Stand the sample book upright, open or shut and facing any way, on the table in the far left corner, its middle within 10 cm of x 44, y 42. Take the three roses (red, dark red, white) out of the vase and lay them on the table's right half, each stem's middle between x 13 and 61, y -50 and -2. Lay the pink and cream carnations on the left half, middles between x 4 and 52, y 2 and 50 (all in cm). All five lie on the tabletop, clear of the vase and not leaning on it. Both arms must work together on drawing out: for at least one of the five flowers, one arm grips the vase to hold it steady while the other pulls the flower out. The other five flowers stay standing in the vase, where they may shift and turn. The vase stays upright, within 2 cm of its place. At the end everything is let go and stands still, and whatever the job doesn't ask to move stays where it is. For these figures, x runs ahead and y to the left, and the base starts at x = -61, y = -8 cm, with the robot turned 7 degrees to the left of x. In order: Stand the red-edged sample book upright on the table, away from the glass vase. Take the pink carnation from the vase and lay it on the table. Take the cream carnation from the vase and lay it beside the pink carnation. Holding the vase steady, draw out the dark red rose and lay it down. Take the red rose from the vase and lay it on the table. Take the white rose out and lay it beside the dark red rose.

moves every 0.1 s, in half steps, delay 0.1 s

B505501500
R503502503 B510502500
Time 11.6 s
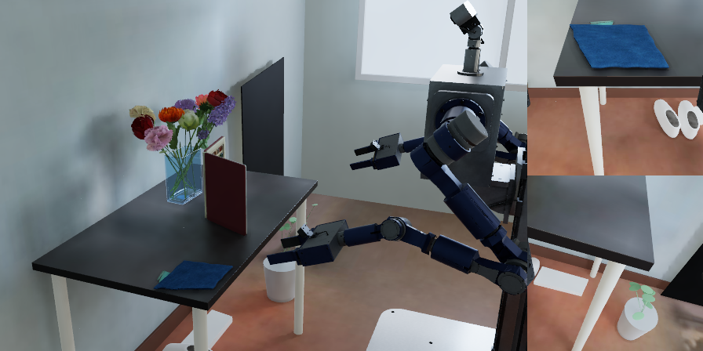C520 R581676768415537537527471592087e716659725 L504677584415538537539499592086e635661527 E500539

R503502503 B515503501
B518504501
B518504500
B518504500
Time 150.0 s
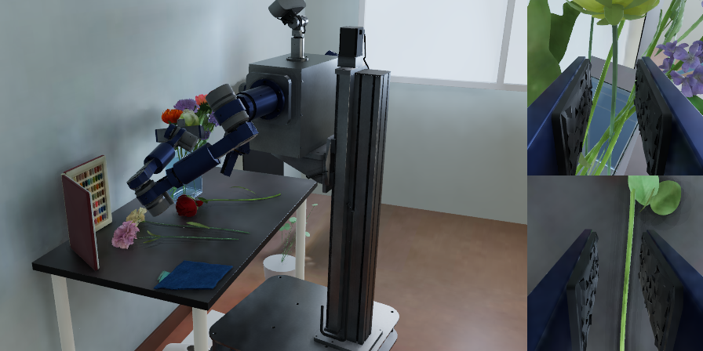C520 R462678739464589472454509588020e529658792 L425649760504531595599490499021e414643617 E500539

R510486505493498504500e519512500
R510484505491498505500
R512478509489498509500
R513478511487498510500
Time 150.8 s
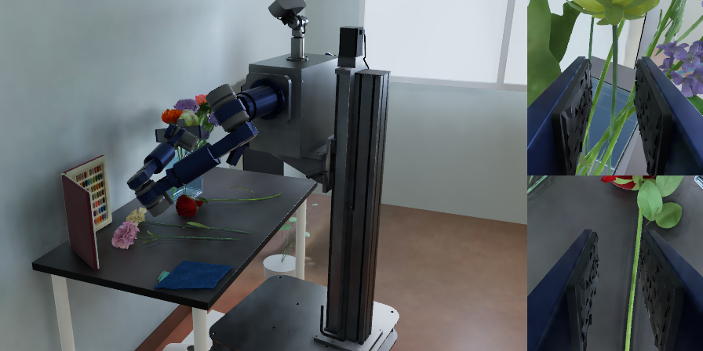C520 R467670743454578456449517584020e543663799 L425649760504531595599490499021e414643617 E500539

R508480516487500510500
R508480516487500510500
R506488510491500508500
R504490514491500508500
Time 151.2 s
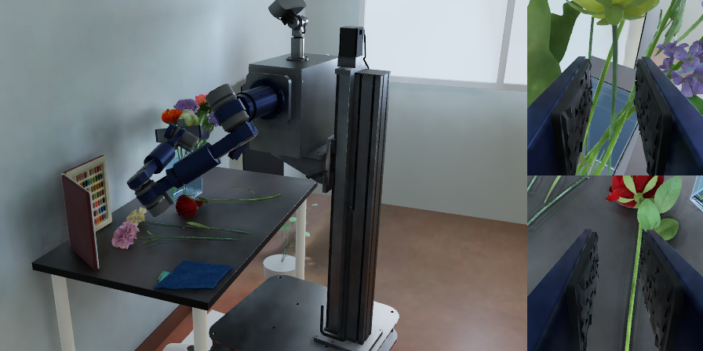C520 R468666746449570450448521583020e551665802 L425649760504531595599490499021e414643617 E500539

R501486521488500512500
R502486522488502512500
R502484522487500510500
R501492513493500507500e529498517
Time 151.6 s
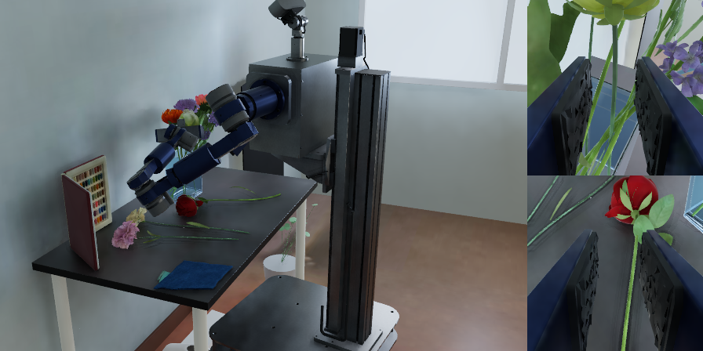C520 R468662750443560444445523580020e560666804 L425649760504531595599490499021e414643617 E500539

R499496514493502507500e533498512
R496492521489502509500
R495490526487502510500
R497490525488502512500
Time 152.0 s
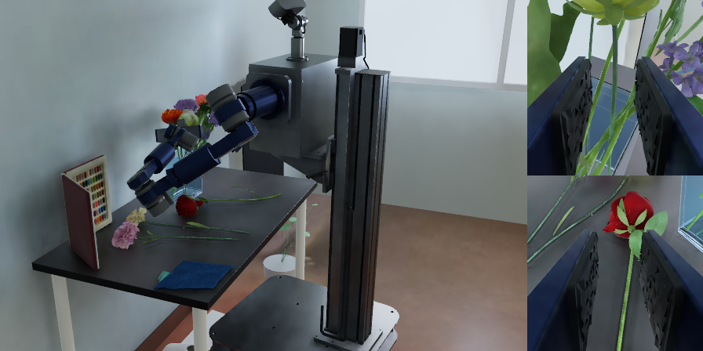C520 R467660754439552440444526579020e568666806 L425649760504531595599490499021e414643617 E500539

R497494518491502508500
R494496518491502508500
R493494523490504511500
R494494525488504512500
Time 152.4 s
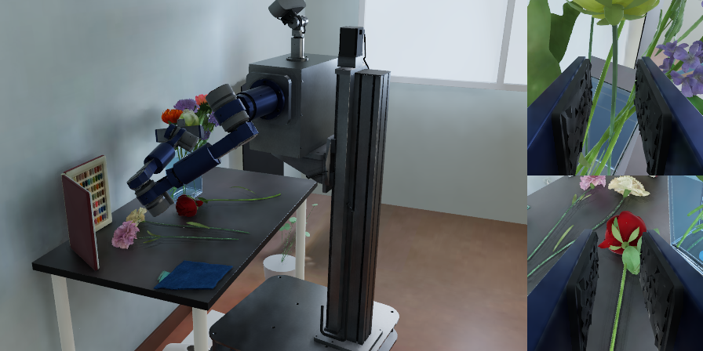C520 R466658759433541438444527578020e576667804 L425649760504531595599490499021e414643617 E500539

R492494526488504512500
R496496516493504507500
R496496516492504510500
R493496523489504513500
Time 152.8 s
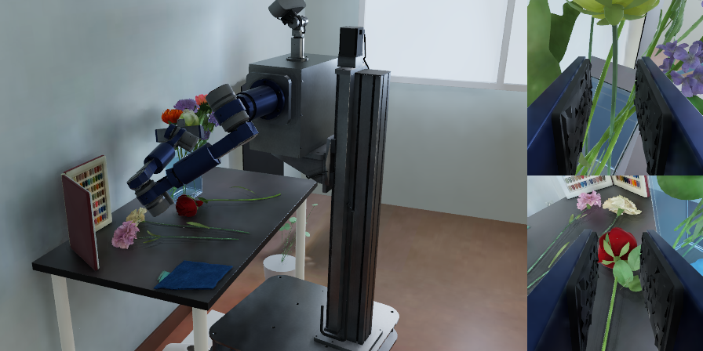C520 R464657764429531437443527578020e581668800 L425649760504531595599490499021e414643617 E500539

R492498526488506512500
R495498522490504511500
R495498522489504513500
R491498524488506514500
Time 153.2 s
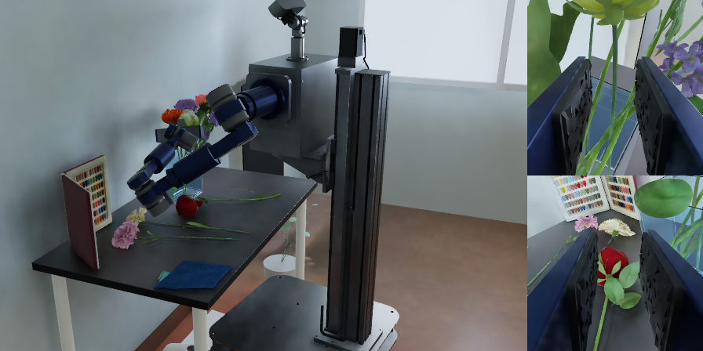C520 R463657769425520438443527578020e584669796 L425649760504531595599490499021e414643617 E500539

R491498527488508514500
R494498520490506511500
R494500520490506511500
R492500526491508515500
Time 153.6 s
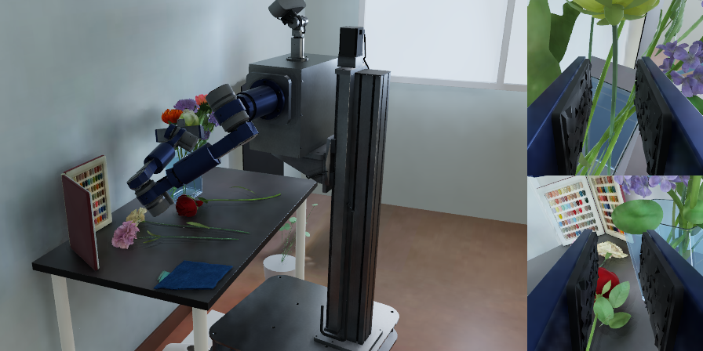C520 R461657774420506441444528578020e585670789 L425649760504531595599490499021e414643617 E500539

R492502526489508516500
R493502519490506511500
R493500519488508512500
R491502524489510516500
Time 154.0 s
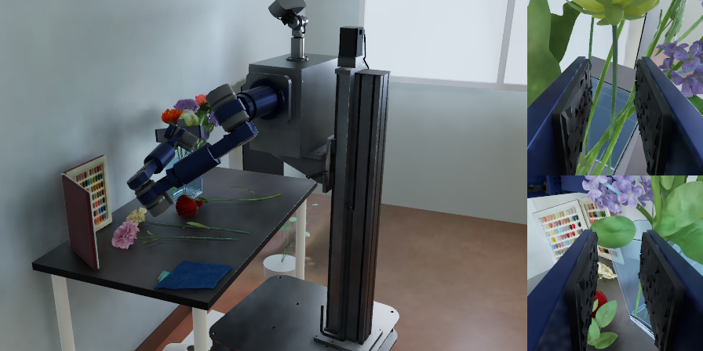C520 R459657779416493446446528580020e583671782 L425649760504531595599490499021e414643617 E500539

R491504527489510516500
R493500519491506512500
R492500517491506512500
R489500521489508513500
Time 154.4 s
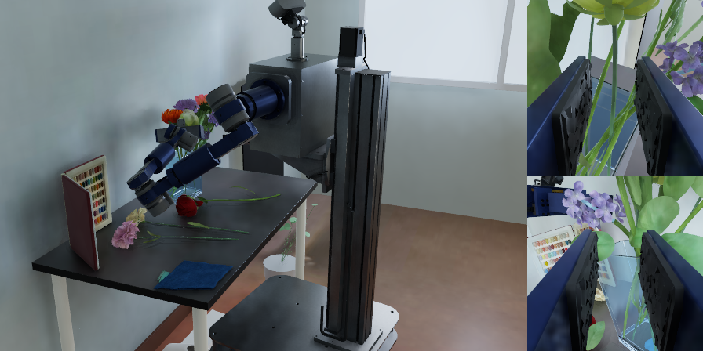C520 R457658784415480452448528581020e579672777 L425649760504531595599490499021e414643617 E500539

R487500522488508515500
R490500518491506512500
R487498513492504510500
R485496509494504509500
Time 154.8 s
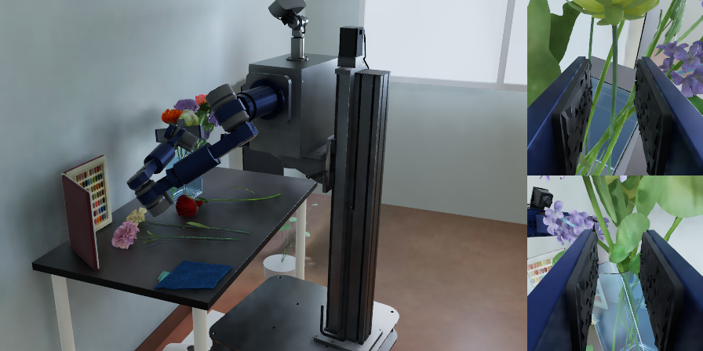C520 R455658788415470458449529581020e574673773 L425649760504531595599490499021e414643617 E500539

R486496508495504508500
R488496507495504508500
R488496507495504508500
R490498506495504508500
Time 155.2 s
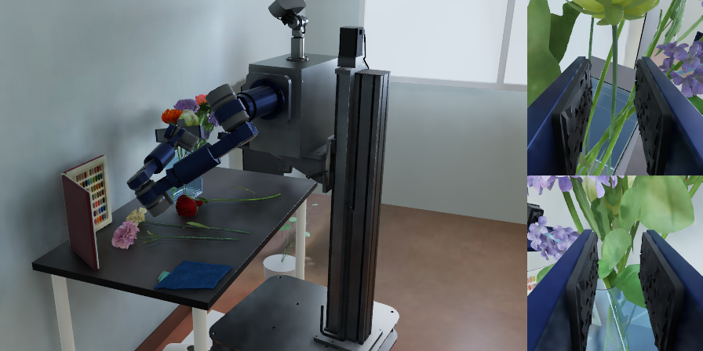C520 R452657789415464461450529582020e571673772 L425649760504531595599490499021e414643617 E500539

R495498503
R494496501
R493496500
R493498500
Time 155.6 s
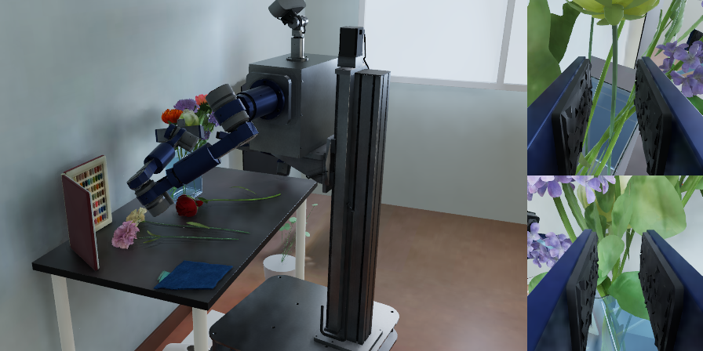C520 R451657790415462462451529582020e568673771 L425649760504531595599490499021e414643617 E500539

R493498500499500503500
R492496498
R492496498
R493496500498502501500
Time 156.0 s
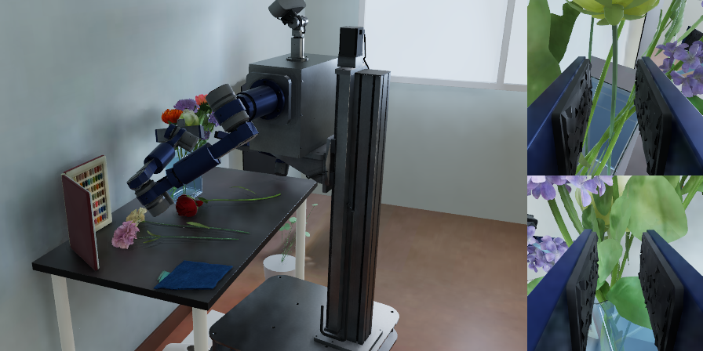C520 R449656789416461462450528582020e567673771 L425649760504531595599490499021e414643617 E500539

R493496500
R492496498
R492498498499500503500
R493498500
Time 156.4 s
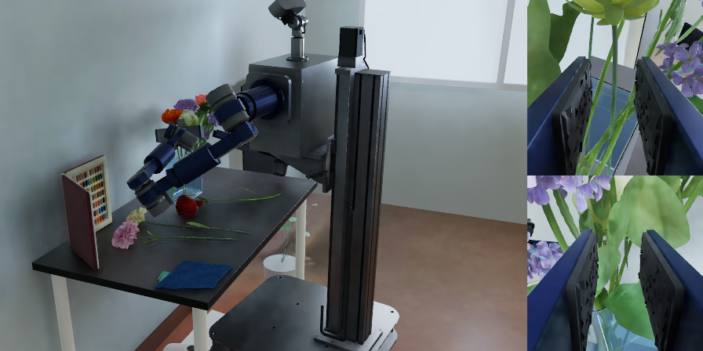C520 R448655789416460464451529582020e565673771 L425649760504531595599490499021e414643617 E500539

R495496499
hold
hold
hold
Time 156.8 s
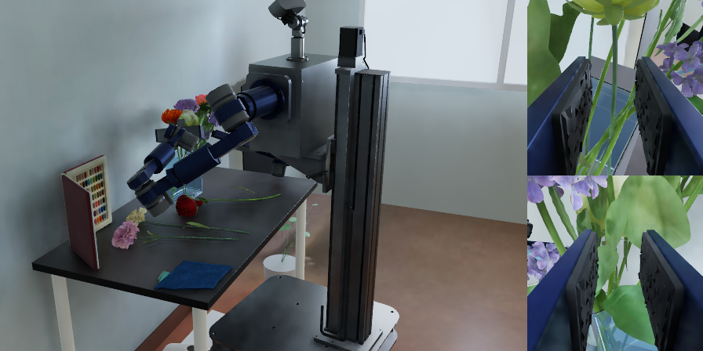C520 R447655789416459464450529582020e564673770 L425649760504531595599490499021e414644618 E500539

hold
R492494495500502500500 L501506509
R485490491501504502500 L502508518
R482490490 L502508522
R482490490 L502508522502502499500
R483490492 L502506522
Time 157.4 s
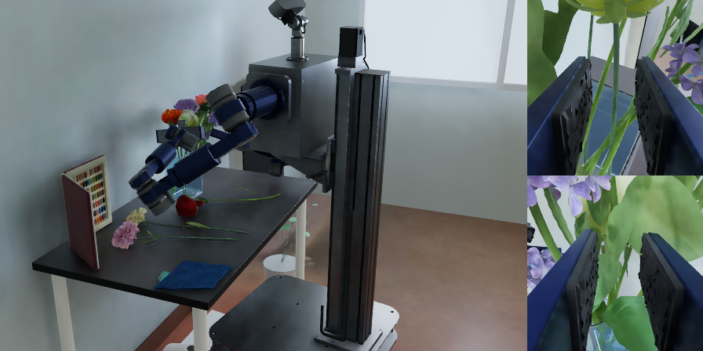C520 R443653787416459465452528583020e562672768 L425651764504531595599490499021e414644620 E500539

R486492492503502501500 L503506520
R492496498 L502504511
R491496496 L501504509
R487494494 L501504513
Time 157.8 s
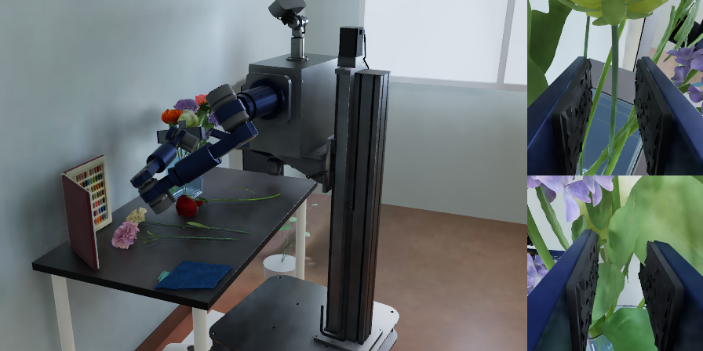C520 R441652786416459465452527584020e561672768 L425652767504531595599489499021e415644623 E500539

R488494496 L501502513
R491494496 L500502512
R490494495 L502504511
R491496496 L502504511
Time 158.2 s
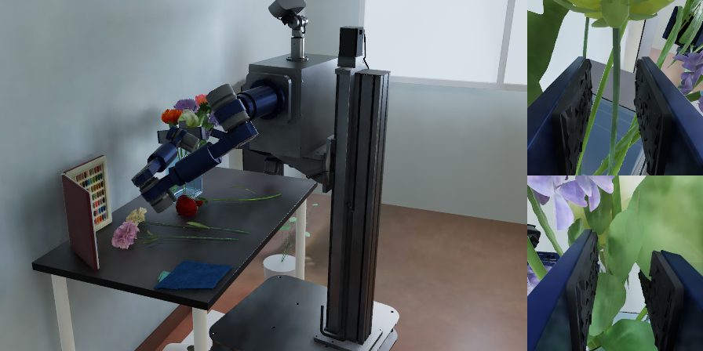C520 R439650785416459465452527584020e559672767 L425653770504531595599489499021e415644626 E500539

R492496498 L501502509
R492496495 L501502509
R492496495 L501502509
R493496497 L501502506
